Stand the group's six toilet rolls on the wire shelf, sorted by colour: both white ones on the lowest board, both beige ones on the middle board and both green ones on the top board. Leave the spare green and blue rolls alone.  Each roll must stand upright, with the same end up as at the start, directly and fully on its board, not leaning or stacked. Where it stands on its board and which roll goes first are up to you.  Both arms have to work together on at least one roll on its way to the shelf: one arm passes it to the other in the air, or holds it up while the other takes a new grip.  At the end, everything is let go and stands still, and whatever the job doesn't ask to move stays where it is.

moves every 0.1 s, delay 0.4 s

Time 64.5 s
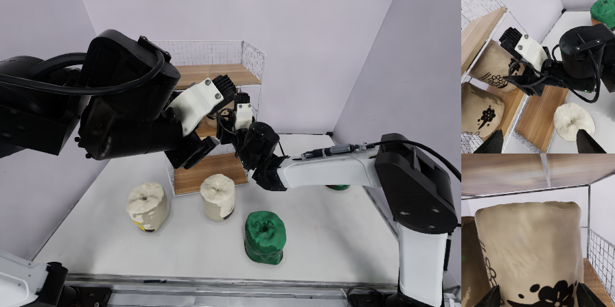C541 R499570379467483593593509535066 L490552326546549574556549433066

hold
R505496485
R510493472
R514491458 L504507500498503502500
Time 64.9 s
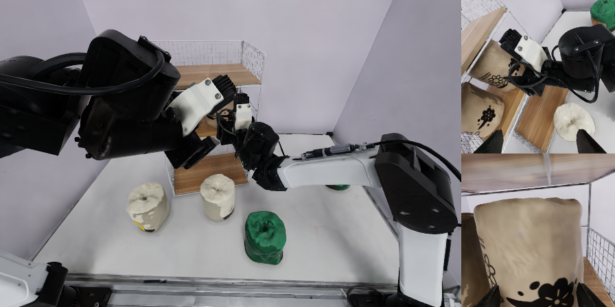C541 R499571379467484593594508534066 L490552326546549574556549433066

R518481448 L507514500496506505500
R513468448504498506500 L509517500496507505500
R523470458501497502500 L514527500493511508500
R535481469498498497500 L517537501492513510500
R538493477495498493500 L519538502491513510500
R540501484492498491500 L521540500490515510500
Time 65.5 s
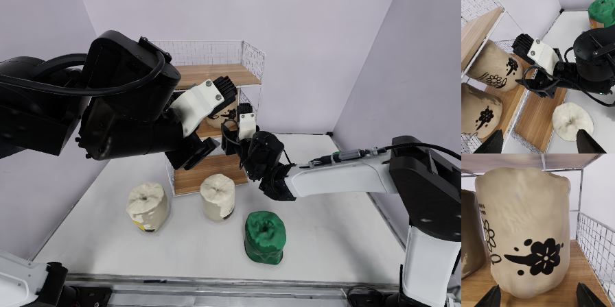C541 R503575372469490594595504532066 L490552325547550573554549431066

R541510492491499490500 L523537499490516509500
R543521495489499488500 L522538499489516508500
R528519494491498491500 L517529499492513506500
R526519493490497493500 L517529499491513505500
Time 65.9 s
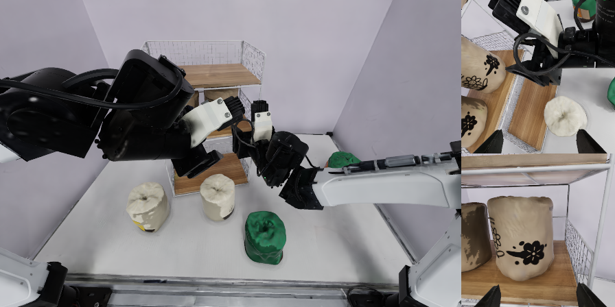C541 R512569363468492594595502532066 L493561325549559565544548424066

R528519493490498494500 L519530498491514504500
R538523494488499494500 L521534500489515504500
R530516494491499497500 L518529500491513504500
R529515493490499498500 L519530499491514503500
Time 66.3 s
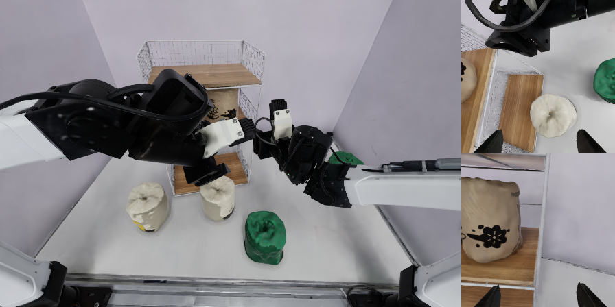C541 R525572364472503596596494528066 L498571325550568553531544415066

R529518493489499498500 L519529498490515502500
R537524494487501496500 L521532498488516501500
R529519494490500498500 L517527500490512501500
R528519493490500499500 L518529498490513500500
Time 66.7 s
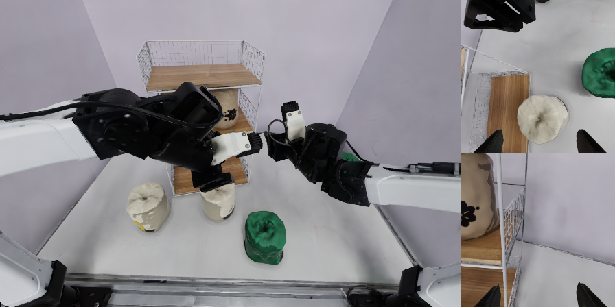C541 R536576364475513596596489526066 L501579325551575542520538410066

R528522493489501499500 L519528497489514499500
R537525494487503499500 L521532497487516499500
R528518493490502500500 L517527499489513499500
R527518492489502501500 L518527498489514498500
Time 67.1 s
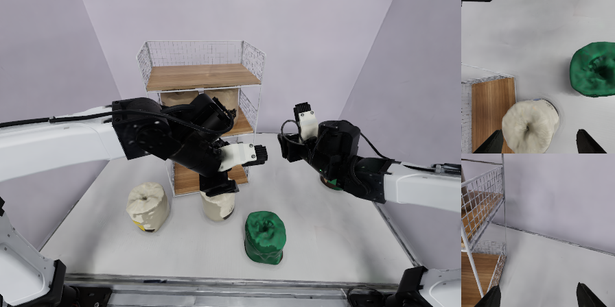C541 R547580365480523595596487523066 L505588325552580530509530405066

R528521491488502501500 L519523496489515496500
R536524493486504501500 L522526496487516495500
R528518493489503502500 L518522497489513496500
R526518492489504503500 L519522497488513495500
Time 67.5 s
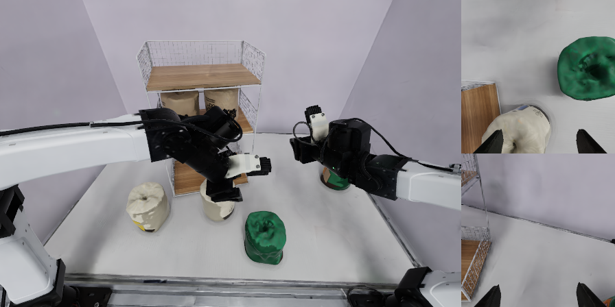C541 R558585366487533593597485519066 L508598325552584517499520402066

R526518491488504504500 L521517496488514492500
R534518493487506504500 L525518496487516490500
R539517494486508505500 L521512498490513491500
R537514495487508506500 L516504498493509492500
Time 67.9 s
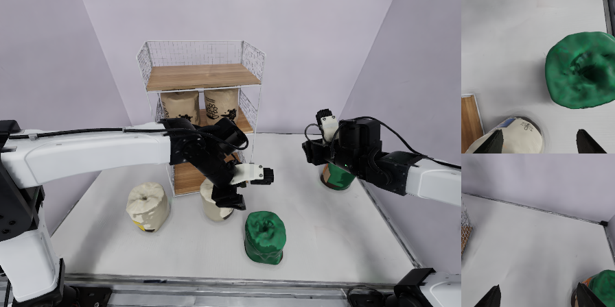C541 R569590366494544590598485514066 L512607324552586503490509401066

R531510496488507507500 L511493498496506493500
R528513497487508508500 L510487499498505493500
R524516498487507508500 L508488500498504494500
R521518498487506508500 L508488500498504494500
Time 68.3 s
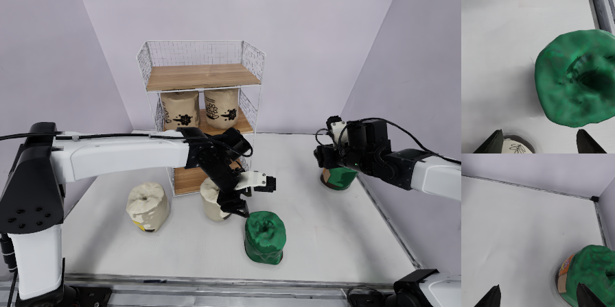C541 R582597365502557582599486507066 L515616323553584489481500402066

R514514497490504507500 L506491500498503495500
R508511499492503507500 L503496501498502497500
R504508501494502508500
R503507502495503508500 L500502500
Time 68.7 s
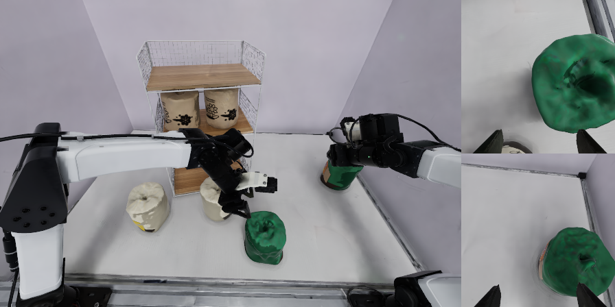C541 R594601365509567574599489498066 L517615322555582487478499402066

R503507502495503507500 L500503500
R501505501496502507500 L500503500
R500503502497502506500 L500502500
R501503502497502506500
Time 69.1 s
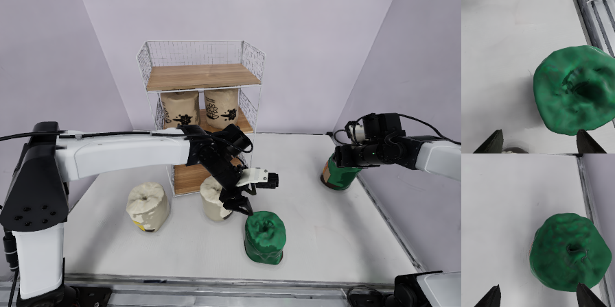C541 R599605365510574567599492494066 L518612323558580484476499403066

R501503502497502506500
R499502502498501506500
R497501501499501505500
R495499500500500504500
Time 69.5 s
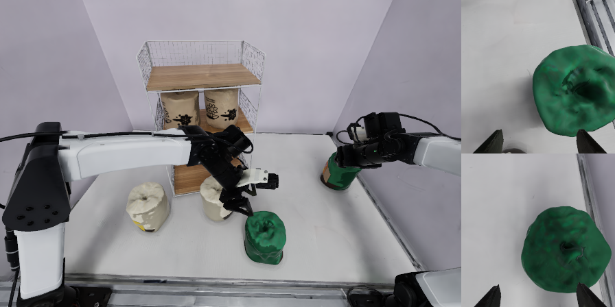C541 R602608366510578562599494491066 L518613323558580484475498403066

R494497501501500504500
R494496501502500504500
R494496501502500504500
R495497501502500503500
